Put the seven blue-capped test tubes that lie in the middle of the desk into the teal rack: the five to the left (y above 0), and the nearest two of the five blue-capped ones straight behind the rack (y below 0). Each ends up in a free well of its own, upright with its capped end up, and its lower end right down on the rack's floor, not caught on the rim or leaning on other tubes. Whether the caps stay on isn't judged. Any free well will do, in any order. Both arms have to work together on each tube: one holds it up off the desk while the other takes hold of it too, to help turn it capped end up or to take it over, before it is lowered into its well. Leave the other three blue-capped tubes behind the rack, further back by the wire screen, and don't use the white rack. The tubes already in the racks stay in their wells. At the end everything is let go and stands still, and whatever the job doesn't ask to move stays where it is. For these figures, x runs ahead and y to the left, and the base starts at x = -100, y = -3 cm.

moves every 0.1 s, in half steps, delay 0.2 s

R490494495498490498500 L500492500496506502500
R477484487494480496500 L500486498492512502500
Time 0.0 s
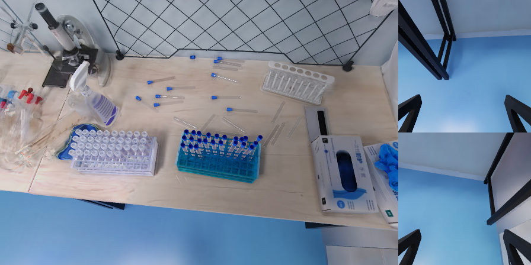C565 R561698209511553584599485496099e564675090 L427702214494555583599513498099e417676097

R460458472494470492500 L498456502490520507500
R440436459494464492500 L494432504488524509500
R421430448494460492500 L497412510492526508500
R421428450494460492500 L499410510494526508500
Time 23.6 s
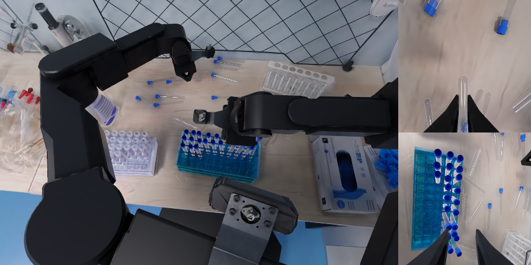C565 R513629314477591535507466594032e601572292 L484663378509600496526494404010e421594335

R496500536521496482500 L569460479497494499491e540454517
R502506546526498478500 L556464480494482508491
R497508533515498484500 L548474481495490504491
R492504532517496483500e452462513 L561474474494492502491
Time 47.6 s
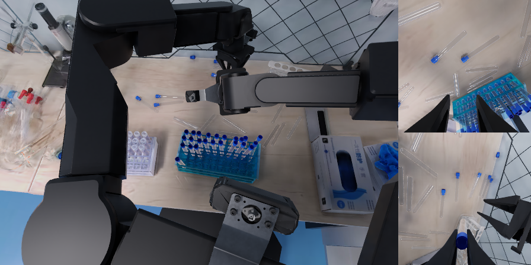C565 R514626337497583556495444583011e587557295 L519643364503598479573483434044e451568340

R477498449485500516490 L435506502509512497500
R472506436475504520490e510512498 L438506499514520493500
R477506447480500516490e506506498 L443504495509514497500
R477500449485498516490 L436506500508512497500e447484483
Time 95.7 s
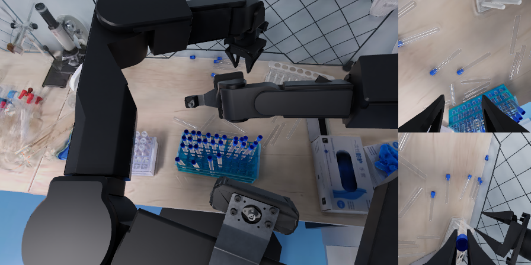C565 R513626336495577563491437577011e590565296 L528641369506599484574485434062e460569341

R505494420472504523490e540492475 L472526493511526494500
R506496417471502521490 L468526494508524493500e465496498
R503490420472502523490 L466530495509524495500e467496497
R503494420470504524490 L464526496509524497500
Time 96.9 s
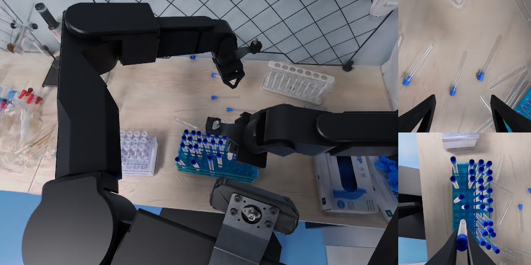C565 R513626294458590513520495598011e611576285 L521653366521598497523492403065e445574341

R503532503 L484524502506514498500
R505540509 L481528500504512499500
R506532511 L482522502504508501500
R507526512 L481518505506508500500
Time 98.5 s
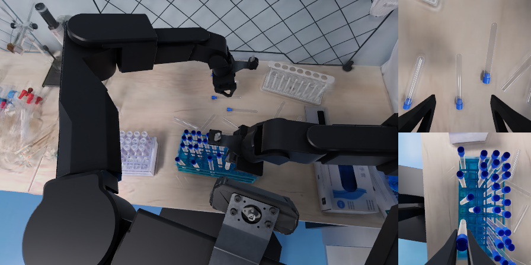C565 R512636294456589510517497598011e612586285 L520660365527596499499500400065e443579341

R504506501
R503504501
hold
hold
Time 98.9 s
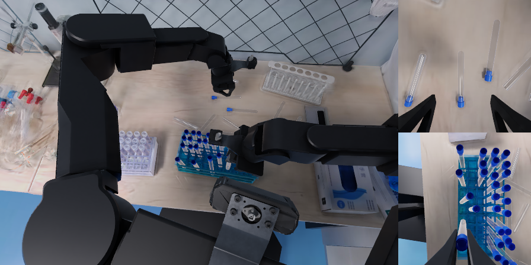C565 R513637294457589510518498598011e612586285 L519660366527596500499500400065e442579341

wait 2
R500506500 L503506503500500500470
R502510499 L505512502500500500470
R502522499 L514530503500502500482
R503532501 L520546503
R502544499 L524562496
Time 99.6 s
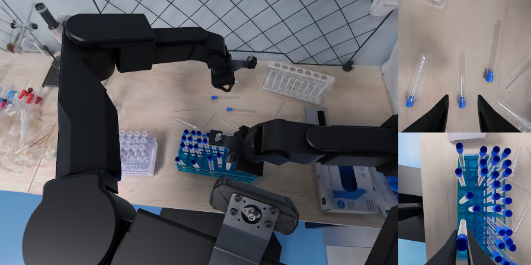C565 R513639295456589511518497598011e612588285 L519661367528596501499502400033e443580341

R502548499 L523562492
R501532497 L513542495
R501526497 L508536497
R501524502 L508536497
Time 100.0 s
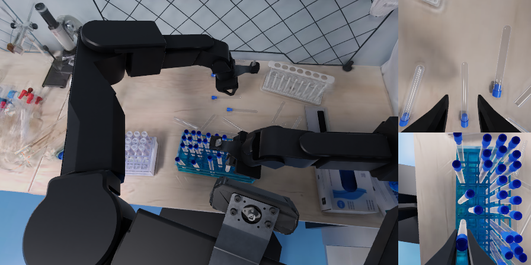C565 R513647294457590510518498598011e612592285 L524668367529596501498501400034e447584342

R502530499 L508542493
R500522500 L506538487e513528502
R500516500 L503532490e509524501
R500514500 L505526492
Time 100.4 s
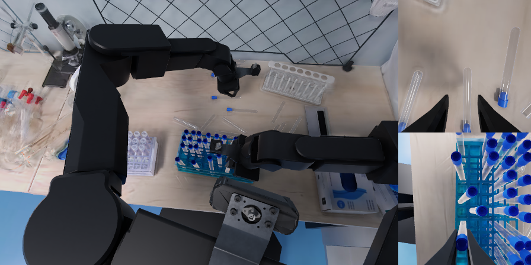C565 R514652295457589510518498598011e612595285 L524672368528596501498502400034e449587342

R500516500 L509520495
R500516500e499520498 L512520493
R500512500e499520498 L514522491
R500510500 L512522491
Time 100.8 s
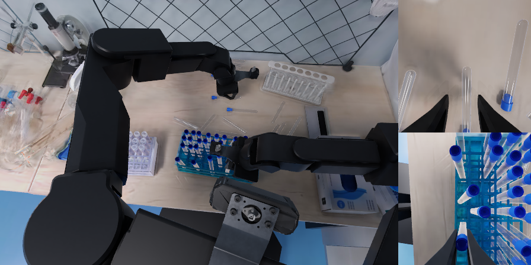C565 R513654295456589511518497598011e612597285 L524675368528596501499502400034e450589342

R501504502 L508516493
R501502504 L506512494
L505512492
L505512492
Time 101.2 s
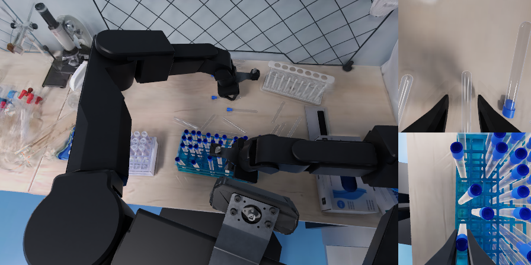C565 R513655294456589510517497598011e612599284 L525676368528596501499501400034e451590342

L507512491
L506508494
L503504497
hold
hold
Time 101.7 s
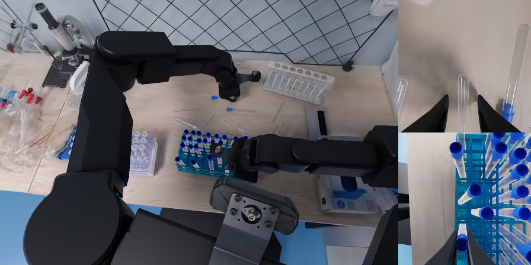C565 R513655295456589510518497598011e612599284 L526677367527596500498501400034e452590343

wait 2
R500502500499500498520 L499502498500500500465
R500502500499500498520 L499502498500500500465
R499502498500500500517 L499502498500500500479
R496498495 L499502498500500500490
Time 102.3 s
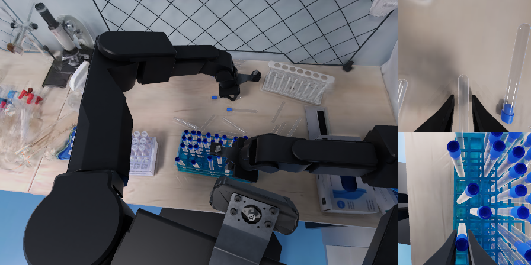C565 R514656296457590511519497598027e612599284 L526677367527596500498501400010e452590343

R497498492 L499502498500500500490
R498498494 L499502498500500500490
R497498497
R497490497 L499496498
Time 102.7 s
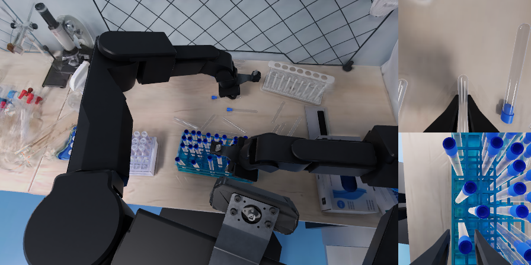C565 R514656296457590511519498598029e612599284 L526678367527596500498501400010e452590343

R497480497 L500492500
R497456497 L500476500497494503490
R496436501 L500462500493488505490
R497420520515496495500 L503450503492482507490
R498424529521494486500 L507440508492478507490
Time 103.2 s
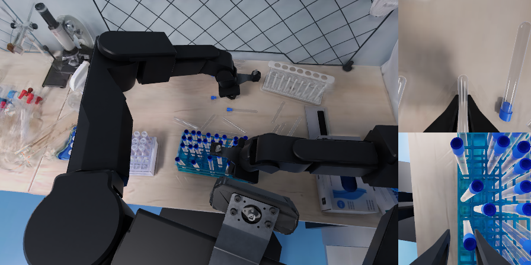C565 R514652294458590508519501598029e611596285 L525677366524597498502497400010e452589343

R491434539527492480500 L513436506494480506490
R490444548532492476500e457432535 L515440501494480506490
R492458560534492475500e454432532 L519442495492480507490
R494468566531492474500 L524442491492480507490
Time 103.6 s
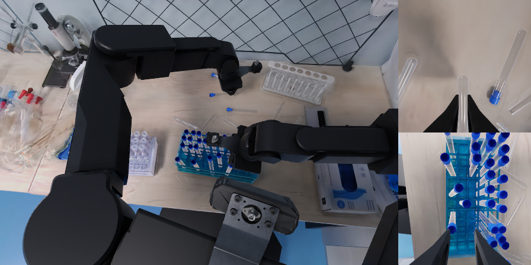C565 R515641300471594520515484597029e607585289 L523669367516599495521492403010e452586343

R501476574530496470500 L528444488492482507490e515480499
R501476574530496470500 L529444485490482508490e517478500
R501476572530496470500e438412518 L532448482489480506490
R501474574530498472500e431406514 L531448485492480507490
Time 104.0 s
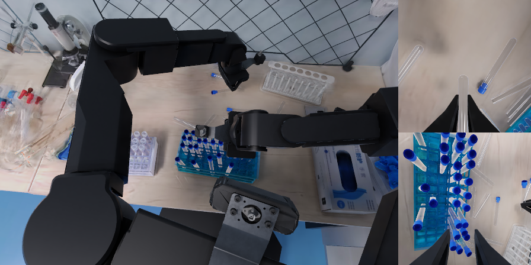C565 R515637312486592537505463593029e598573294 L525662365508599489538487408010e454582342

R502472576533496469500 L534446481492480507490
R501476574530496470500 L533450480493482509490
R504480571528496471500 L534452477492482507490e542454493
R504476569528498473500e430434502 L533456480492482507490e542452491
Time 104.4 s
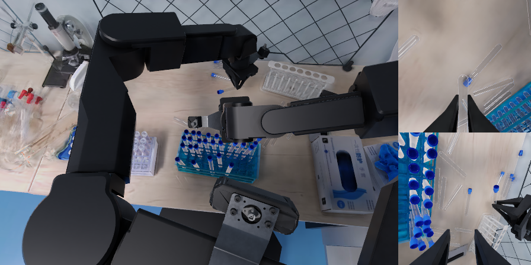C565 R516633324502584554493446584029e587560296 L528656362502599483554485417010e459579342

R504482547519500482500e440440498 L515466495501490508490
R505486538515498484500 L514476491496490506490
R511494536511498490500 L509478490494488506490
R512496538511500490500 L516474490496488506490
